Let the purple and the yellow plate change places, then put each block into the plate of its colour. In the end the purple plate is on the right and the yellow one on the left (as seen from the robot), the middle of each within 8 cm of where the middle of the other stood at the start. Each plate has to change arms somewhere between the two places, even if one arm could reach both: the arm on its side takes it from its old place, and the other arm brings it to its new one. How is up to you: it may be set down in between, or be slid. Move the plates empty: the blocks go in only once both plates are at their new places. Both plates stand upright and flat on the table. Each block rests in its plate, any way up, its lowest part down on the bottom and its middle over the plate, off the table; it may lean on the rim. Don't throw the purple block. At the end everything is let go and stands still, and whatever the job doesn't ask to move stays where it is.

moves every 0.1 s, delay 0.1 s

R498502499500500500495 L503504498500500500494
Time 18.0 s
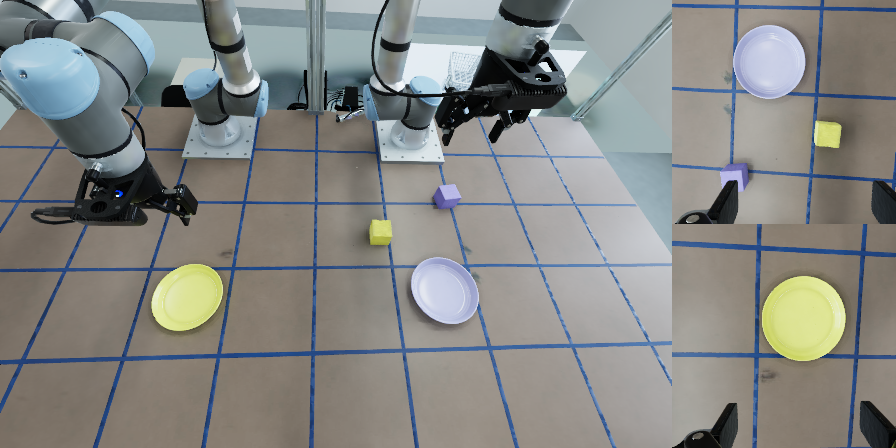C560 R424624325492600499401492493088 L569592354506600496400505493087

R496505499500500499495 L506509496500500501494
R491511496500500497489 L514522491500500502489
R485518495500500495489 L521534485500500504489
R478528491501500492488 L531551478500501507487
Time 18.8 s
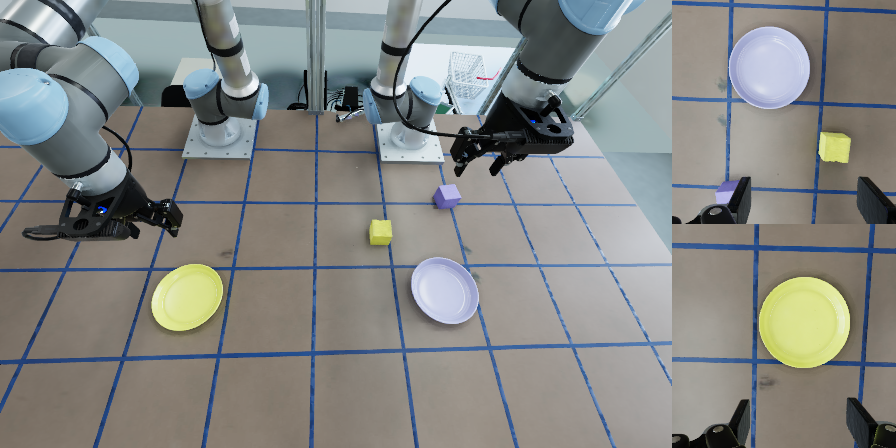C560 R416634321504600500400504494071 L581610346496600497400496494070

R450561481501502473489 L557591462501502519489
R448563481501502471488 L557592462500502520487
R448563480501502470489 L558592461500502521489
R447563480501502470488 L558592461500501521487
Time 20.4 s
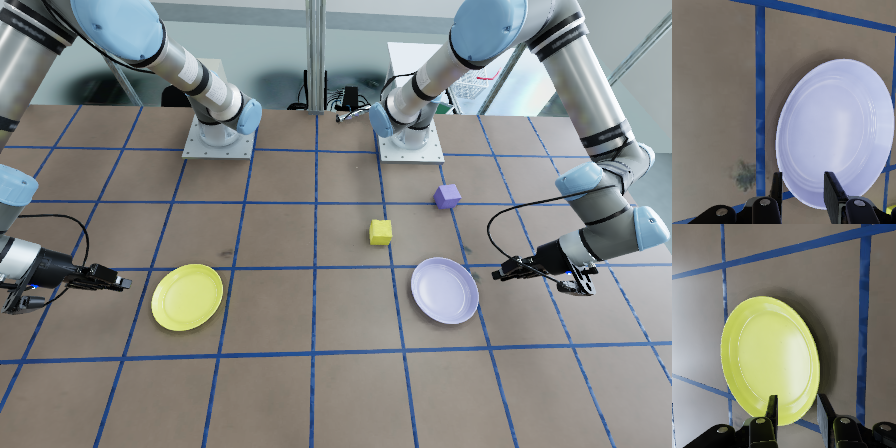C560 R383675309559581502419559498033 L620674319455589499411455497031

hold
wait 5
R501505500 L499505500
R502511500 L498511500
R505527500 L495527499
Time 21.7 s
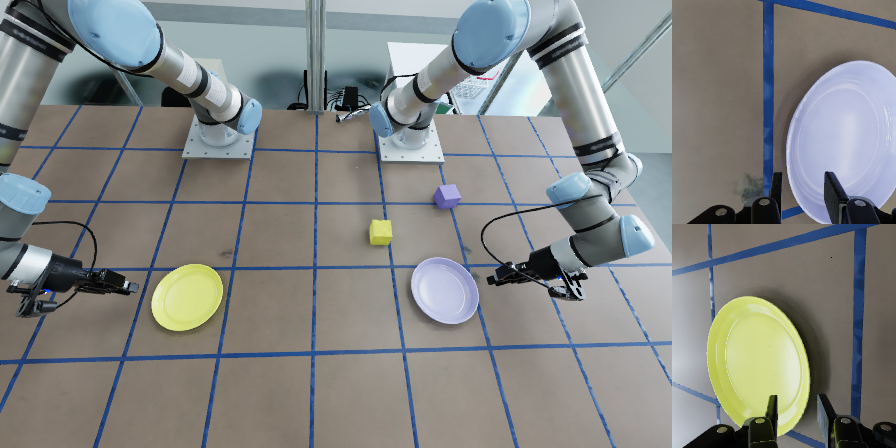C560 R384685308559581502419559498033 L619684317455589498411455498032

R519542501500500500493 L485543500501500500495
R517532501500500500487 L487532501501500500492
R515524501500500500487 L488525501
R511516501500500500474 L491516501500500500471
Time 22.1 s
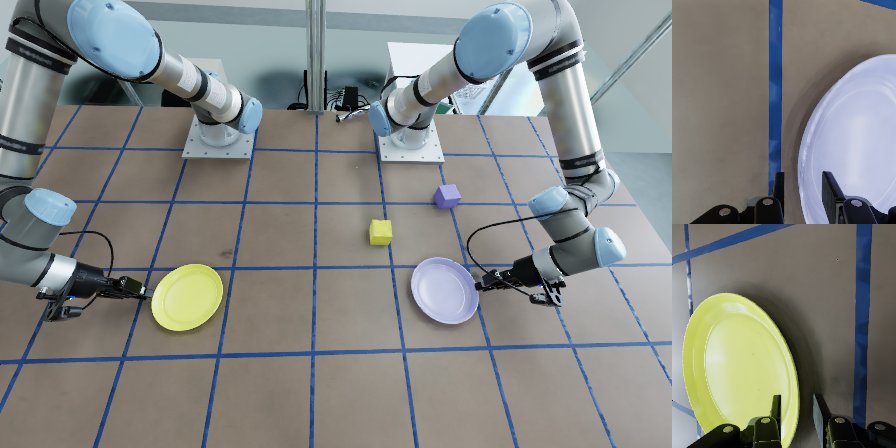C560 R388695309559581502419559498026 L616694317455589499411455497027

R507510501500500500475 L494510501500500500473
R505505501500500500480 L496506501500500501475
R503503501500500500481 L497503501500500501476
R502501501500500500495 L498502501500500501487
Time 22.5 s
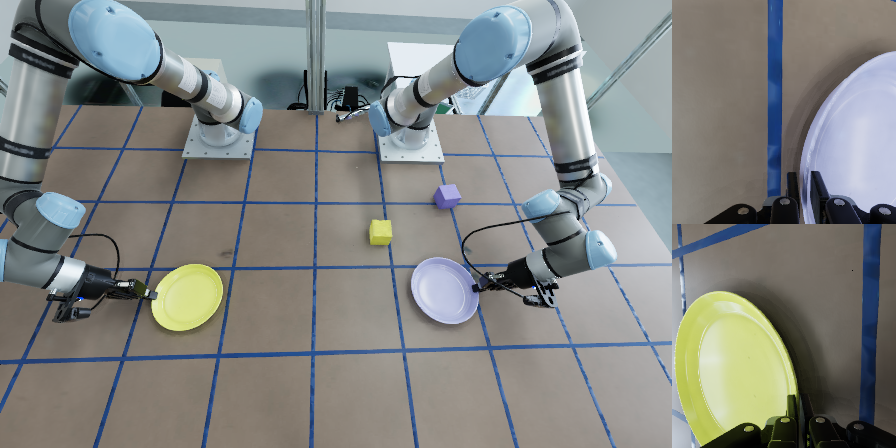C560 R390697309559581501419559498003 L615696317455589498411455497004

L498501501501500500495
R501494501 L499496502501500500495
R500488501 L499490502501500500495
R500472501 L499473502
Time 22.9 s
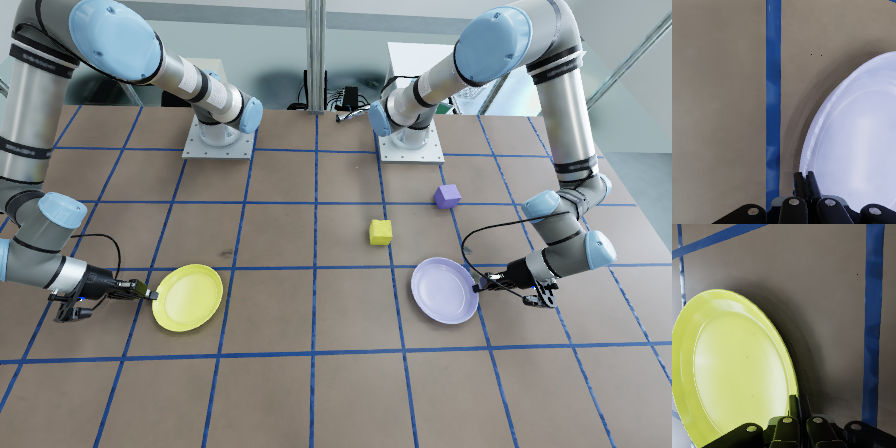C560 R390697309559581501419559498003 L615696317454589499411454497004

R499455500 L500457500
R498442499 L501442499
R498433499 L501434499
R498441499 L501441499
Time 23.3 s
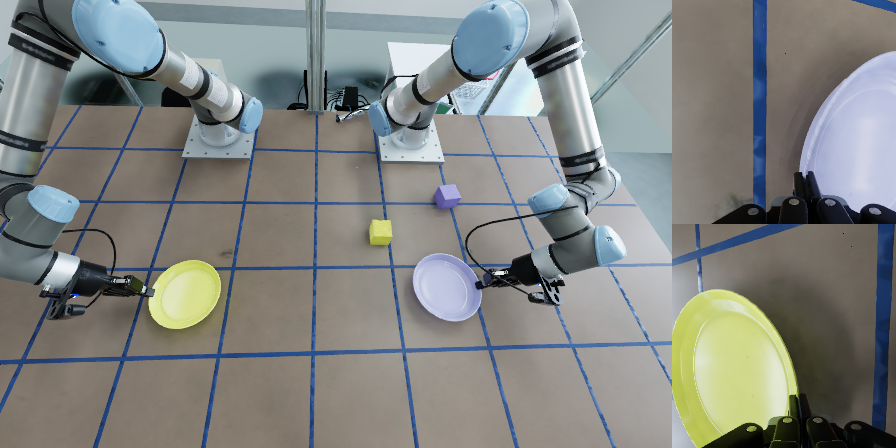C560 R391688309559581502419559498003 L614686318454589499411454497004

R498450499 L501451499
R498465499 L502466499
R498477499 L502478500
R498485500 L502486500
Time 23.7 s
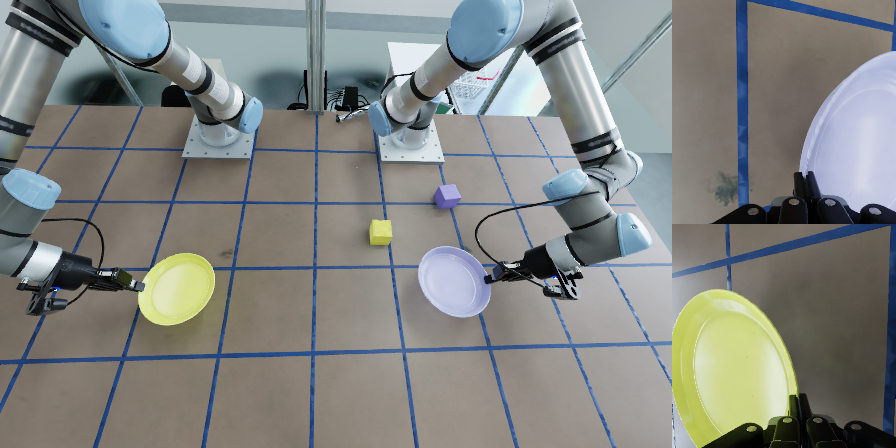C560 R391677309559581502419559498003 L614676318454589499411454497004

R498490500 L502491500
R498494500 L502494499
R498497500 L502495499
L502496499
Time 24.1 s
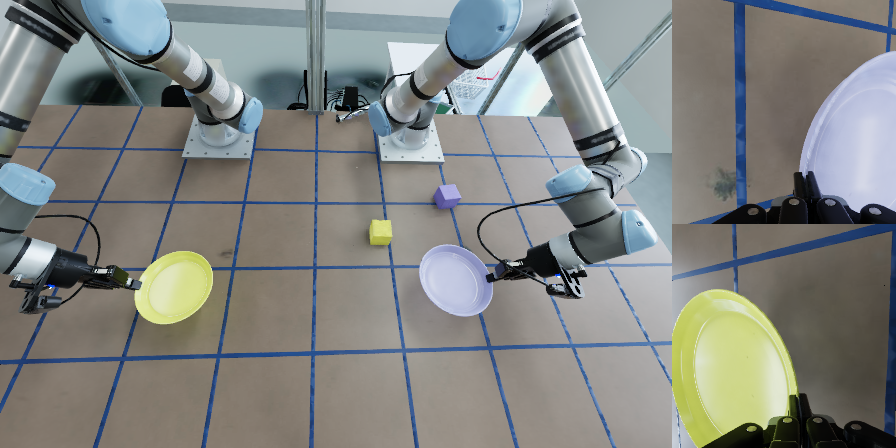C560 R390675309559581502419559498003 L614675318454589499411454497004

L501498500
R500502500
R500502500
R501502500
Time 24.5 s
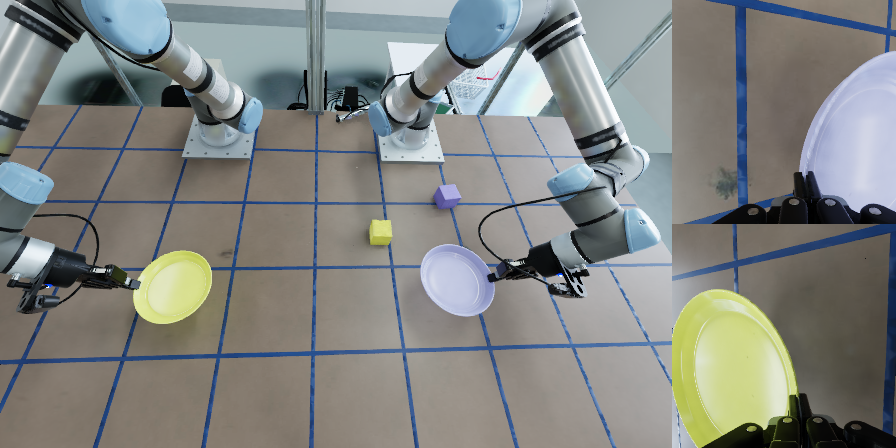C560 R390674309559581501419559498003 L615674317455589499411455497004

R501502500
R501502500
R501502500
R501502500
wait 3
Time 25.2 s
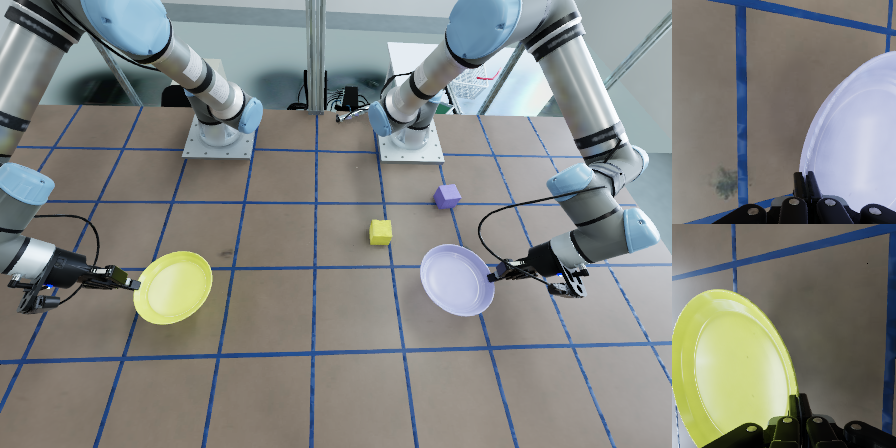C560 R390675309559581501419559498003 L615674318455589499411455497004

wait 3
R505499502 L495500497
R509499503 L490500495
R523499508 L476500489
R536498511 L463499483
R556498517 L444499475
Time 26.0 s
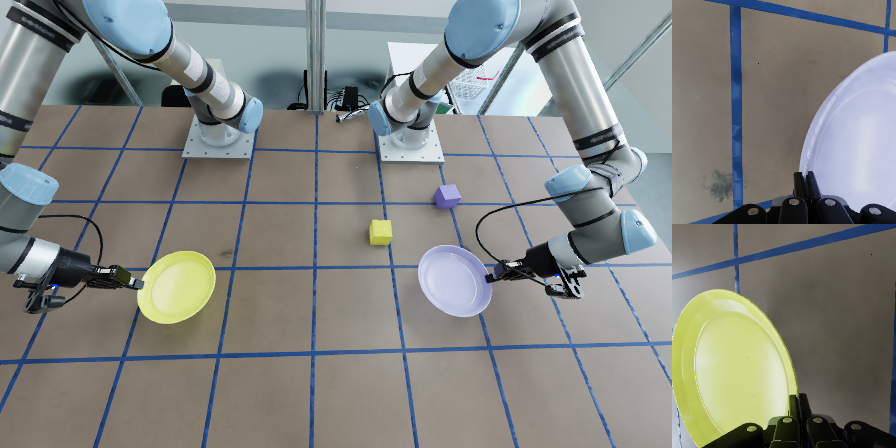C560 R394675310559581502419559498003 L611674316454589499411454497004

R571498522 L428499468
R585498527 L415499463
R595498530 L405499459
R600498533 L400499457
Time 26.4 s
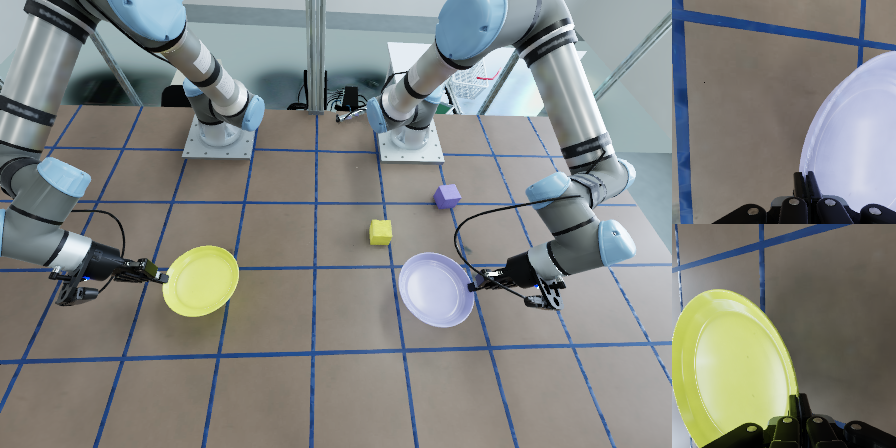C560 R411675315559581502419559498003 L594674309455589499411455497004

R603498534 L397499456
R605499534 L395500455
R605499534 L395500455
R604502534 L395503456
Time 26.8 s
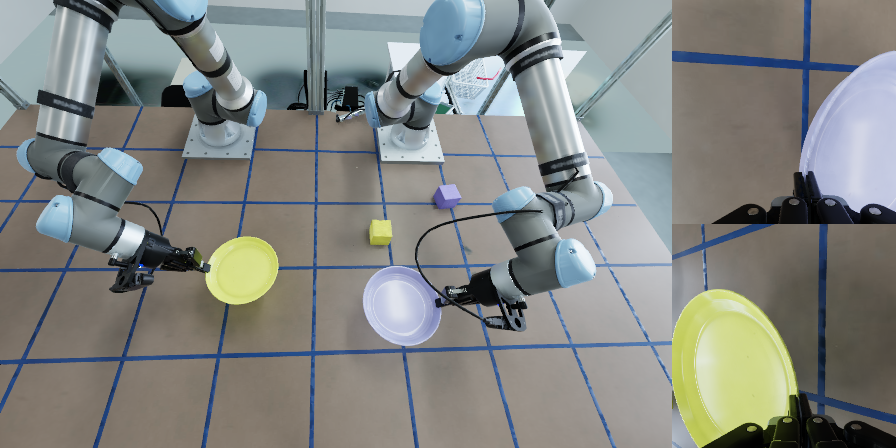C560 R436675323559581502419559498003 L570674298455589499411455497004

R602506534 L397506456
R598515532 L401515458
R594523531 L404523460
R582535527 L415536465
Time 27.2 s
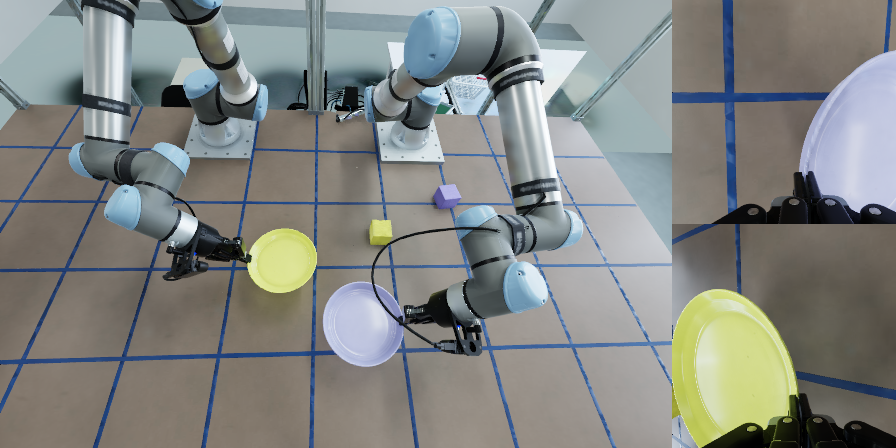C560 R460677331559581502419559498003 L546677287455589499411455497004

R572547524 L425546469
R554549518 L443549477
R539549513 L459550483
R524540509 L474541489
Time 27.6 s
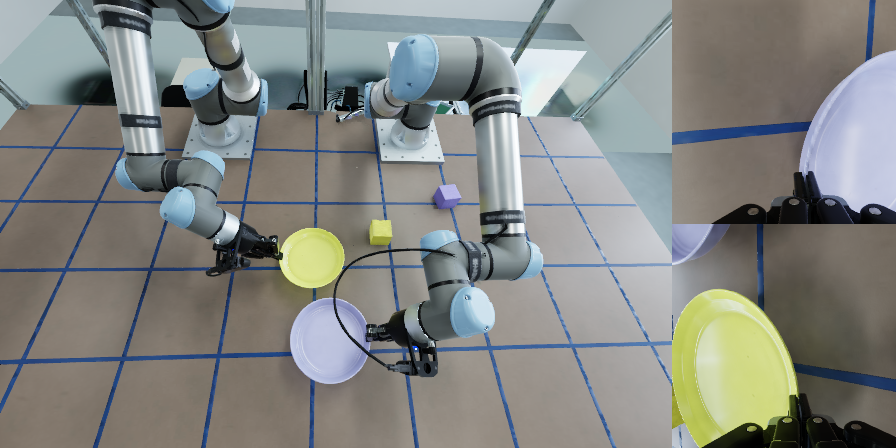C560 R477688336559581502419559498003 L529687281455589499411455497004

R513532505 L485532494
R506521503500500500516 L492521496499500500519
R502512501500500500516 L496512498499500500519
R500506501500500500516 L498506499500500500519
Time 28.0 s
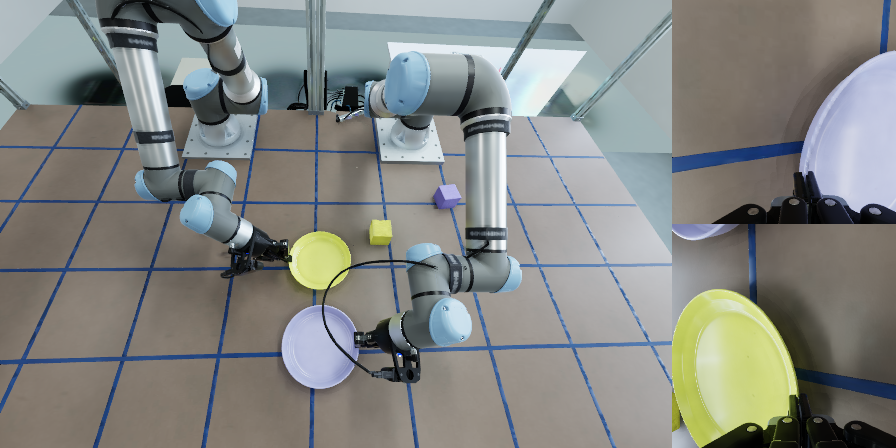C560 R480695337559581502419559498003 L526694279455589499411455497004

R500503500500500500516 L499503500500500500519
L499502500500500500511
hold
hold
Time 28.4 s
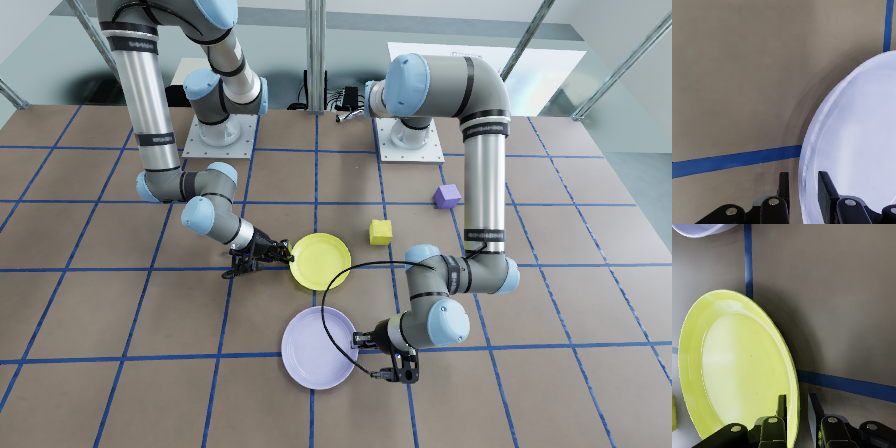C560 R480696337559581502419559498019 L525695279455589499411455497023

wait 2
R496495500 L503495500
R493491500 L505490501
R488480497 L510478504
R483468492 L514466508
R485459476500500502500 L513458523500500502500
R488452461 L510454538
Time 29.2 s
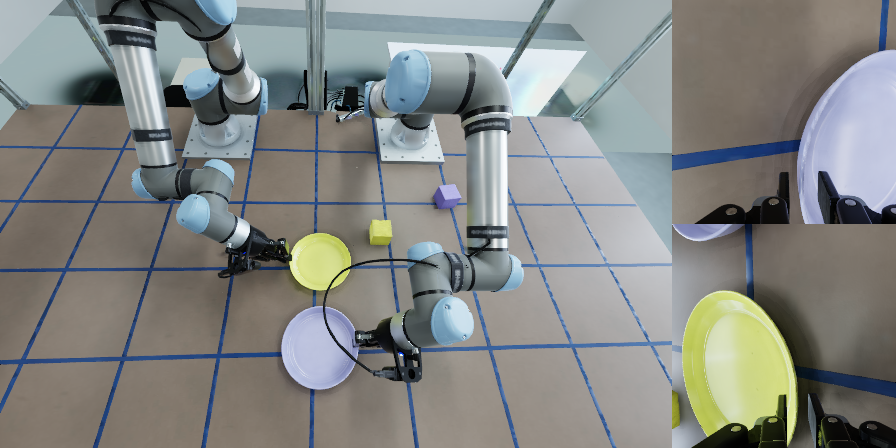C560 R477692337559581502419559498019 L527691280455589499411455497023

R491452439500500505505 L507454560500500505500
R492453421500500506505 L505456579500500506500
R493460406499500508507 L504464593499500508505
R495469397500500509507 L504471603499500509505
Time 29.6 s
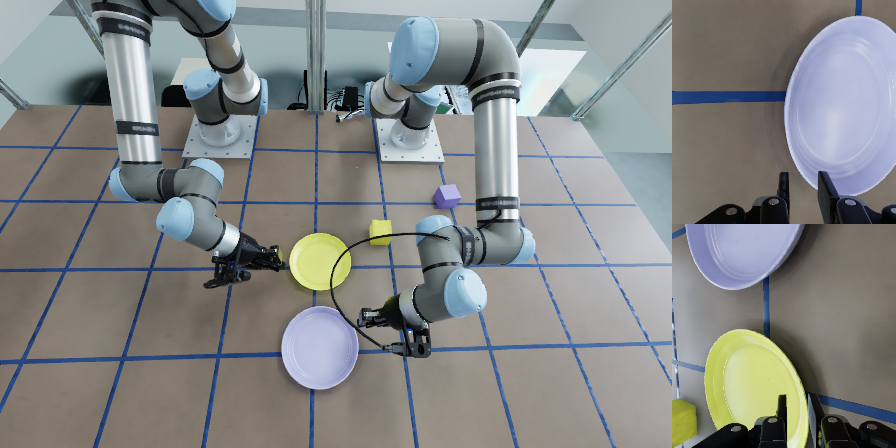C560 R475680321556583502417556498023 L529680295451587499413451497023

R495478393500500509505 L504479607499500509506
R496485392500500509500 L504486609499500509506
R496490402500500508505 L503490599499500508500
R497494413500500507500 L502493589499500506500
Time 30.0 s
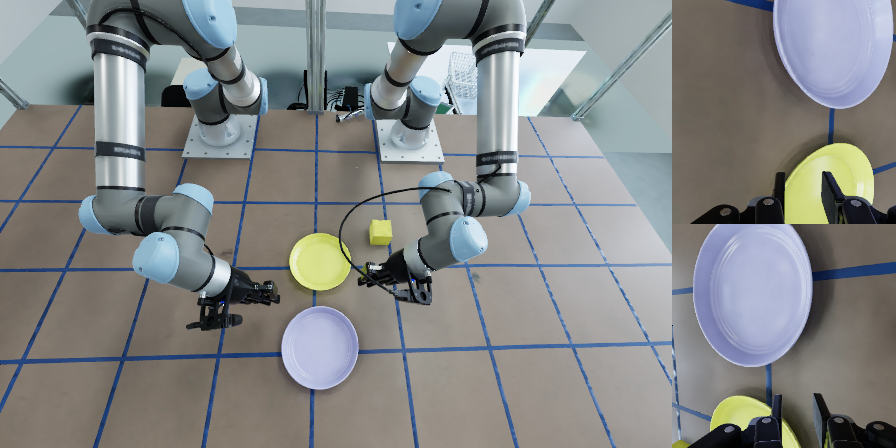C560 R474675295549587502413549498028 L530676321445583499417445497028

R497496433500500505505 L502495568499500505500
R498497449500500503500 L501496551499500503500
R499498468 L501497532
R499499481 L501498519
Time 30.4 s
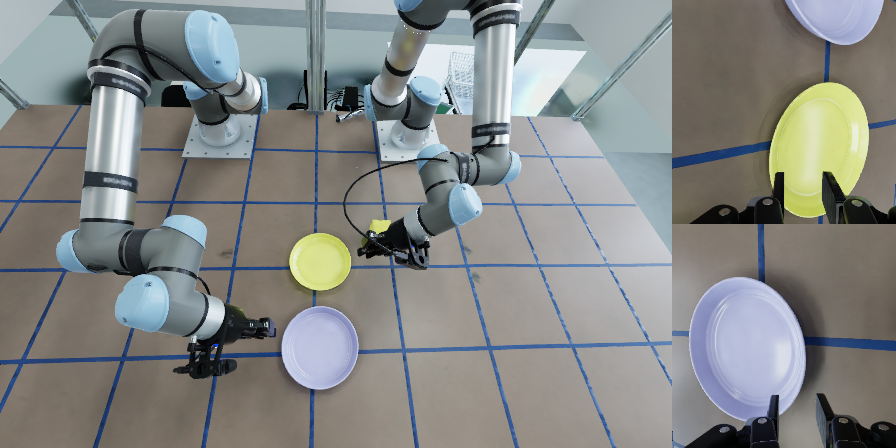C560 R473675280546589502411546498032 L530675337442581499419442498029

R500499490 L501498510
R500500495 L501498505
R500500498 L501498502
L501498500
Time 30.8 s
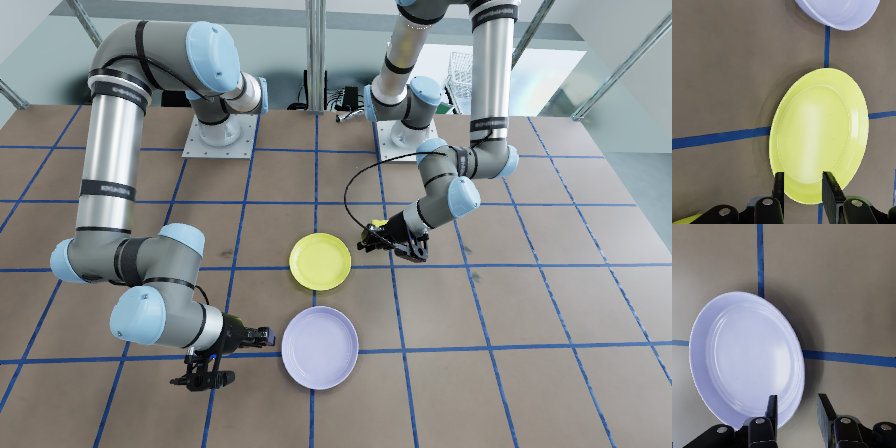C560 R473675277546589502411546498033 L530675339441581499419441498029

L501498500
hold
hold
hold
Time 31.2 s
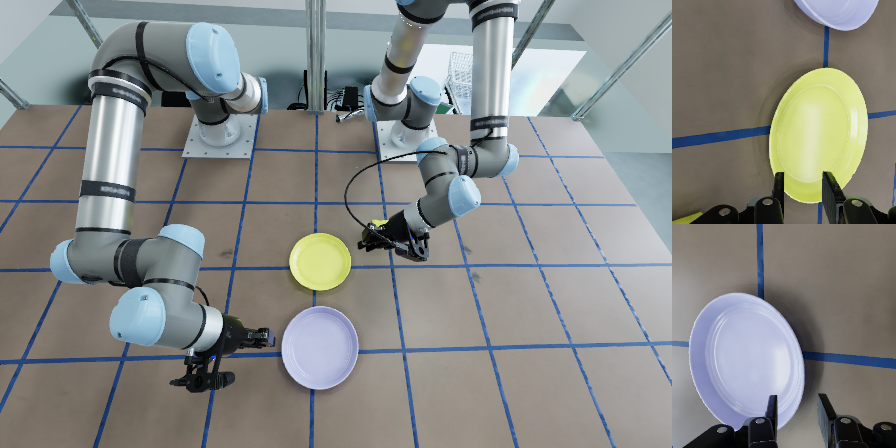C560 R473675277546589502411546498033 L530675339441581498419441498029

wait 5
R500498499
R500498499
hold
hold
R501504500 L498505499
R503509500 L498511499
R508525500 L495527499
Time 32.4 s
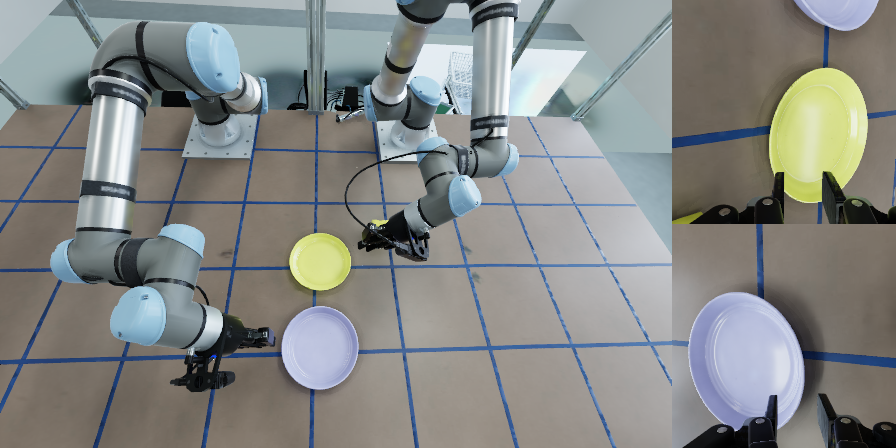C560 R473675277546589502411546497033 L530675339441581498419441498029

R512541501 L492541499
R516553502 L488552500
R518560502 L484558500
R517553502501500500495 L483550501
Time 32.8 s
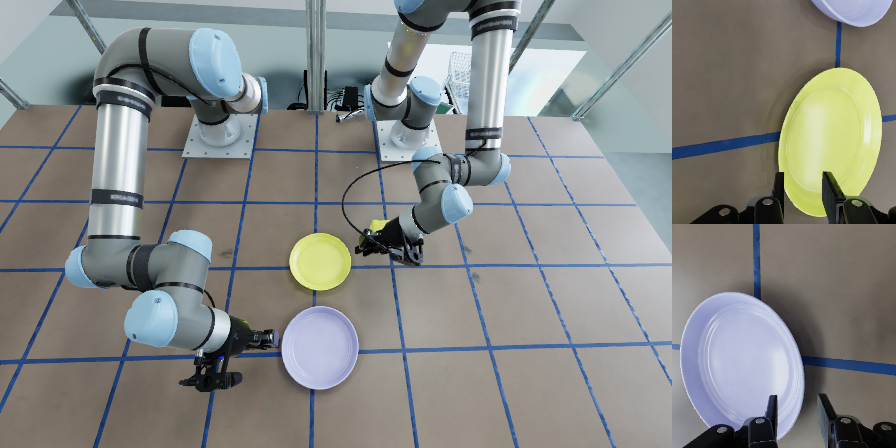C560 R476683277546589501411546497033 L528685338441581498419441498029

R516546502501500500495 L483542501
R513536502501500500492 L485531501501500500490
R511529502 L487523501501500500490
R507520502500500500472 L491515501500500500471
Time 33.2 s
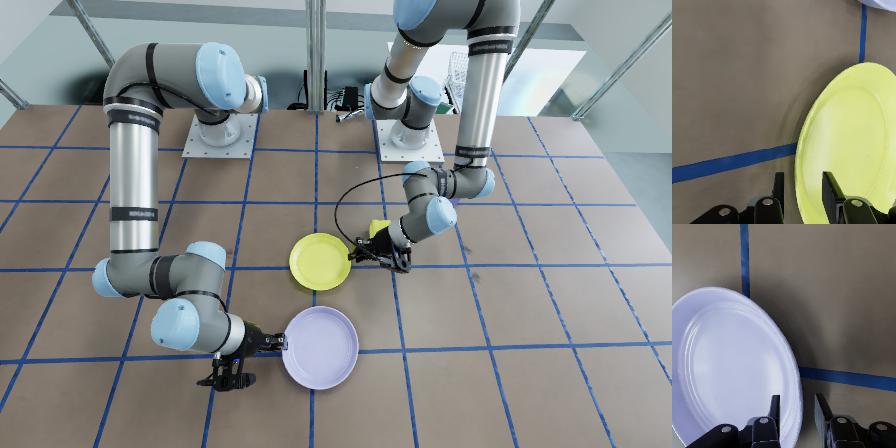C560 R480692277546589501411546497028 L524694338441581498419441498029

R504514502500500500473 L494509501500500500471
R502510502500500500475 L497505500500500500477
R501507502501500501476 L498503501500500500481
R501506502501500501490 L499501501500500500492
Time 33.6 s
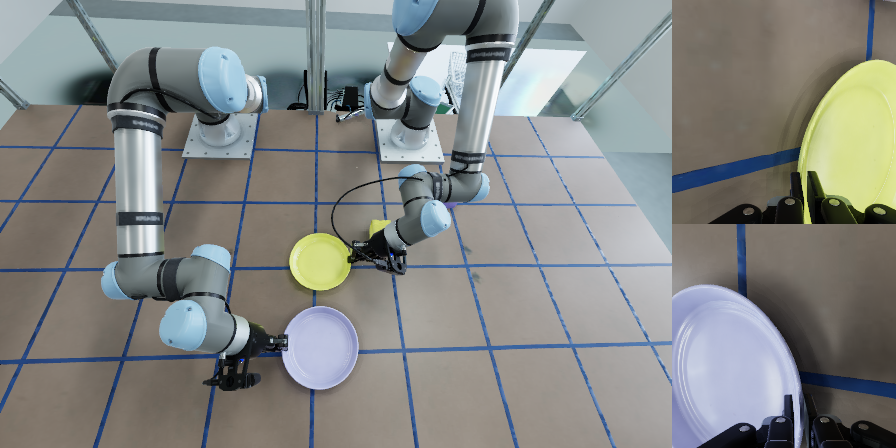C560 R481695277546589501411546497005 L523696338441581498419441498004

R500505502
R500499502 L500495501
R500493502 L500489501
R500475502 L500472501
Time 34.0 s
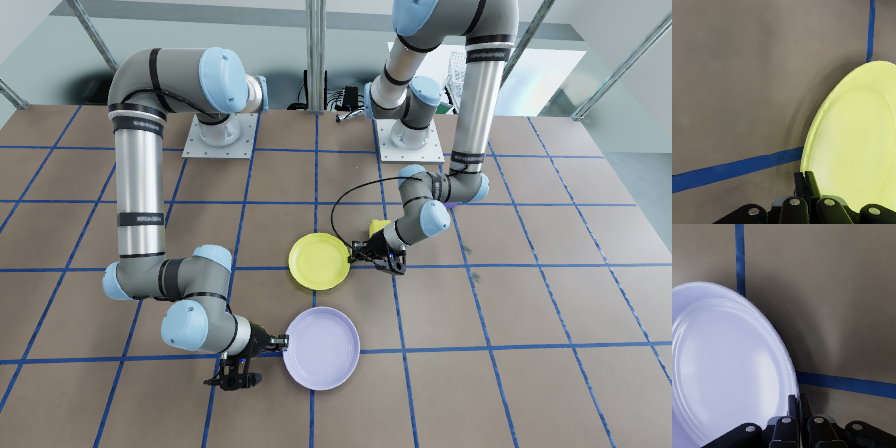C560 R481695277545589501411545497005 L523696339441581498419441498003

R500459501 L500456500
R500443499 L500443499
R500433499 L500435498
R500441499 L500442499
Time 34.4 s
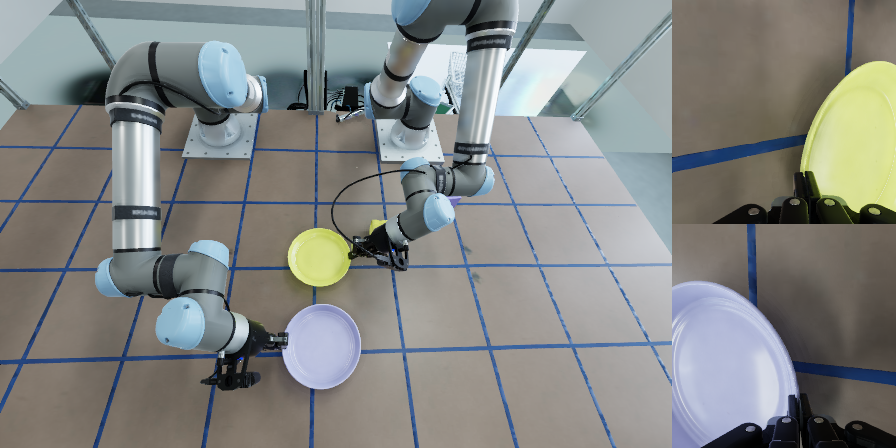C560 R481686278545589502411545498005 L523686339441581499419441497003

R499450499 L500452499
R499465499 L500467499
R499477499 L500479499
R500486499 L501487499
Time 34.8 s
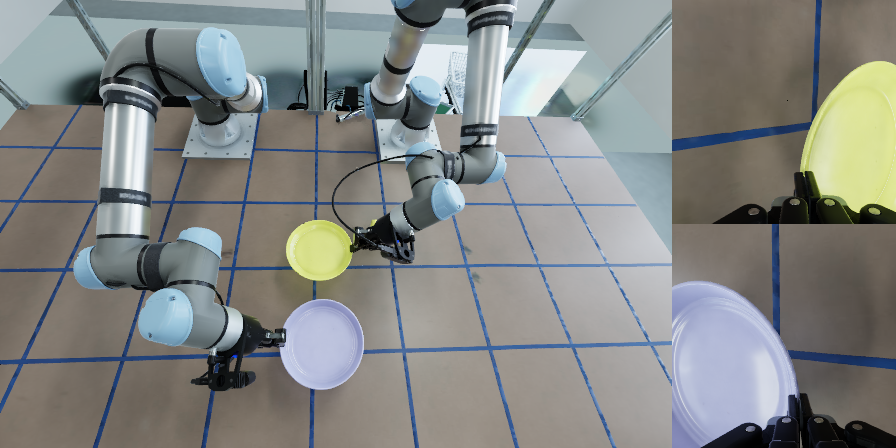C560 R481676278545589502411545498005 L523676339441581499419441497003

R500491499 L501492499
R500494500 L501495499
R500497500 L501498499
hold
